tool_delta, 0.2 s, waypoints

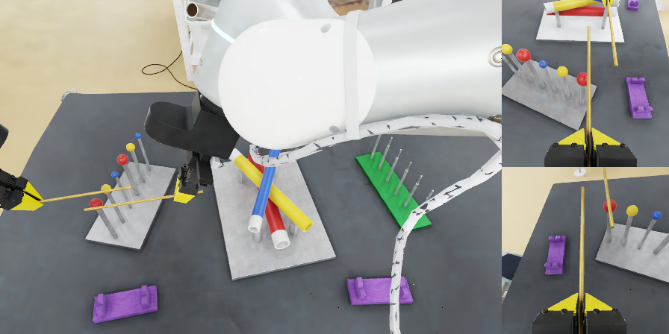R -110 441 329, -43 87 -24, -19 18 97, 3. L -343 440 315, 46 88 7, 20 -3 -98, 4. Camera 592, -1 75 66, 100 1 0

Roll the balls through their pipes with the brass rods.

R524510515500500498497 L495490501502500500496
